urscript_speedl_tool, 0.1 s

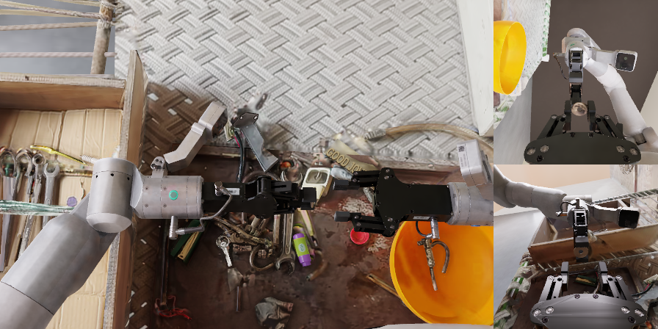R 133 736 187, -100 2 3, 4 16 99, 37. L 77 732 189, 100 0 -2, 1 -99 14, 20. Camera 988, 0 95 31, 100 0 0

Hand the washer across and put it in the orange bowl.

speedl(in_tool([0.004, 0.008, 0.050, 0.00, 0.00, 0.00]), a=5) # right
rq_move(115) # right
speedl(in_tool([-0.002, 0.024, 0.018, -0.10, -0.03, -0.02]), a=5) # left
rq_move(225) # left
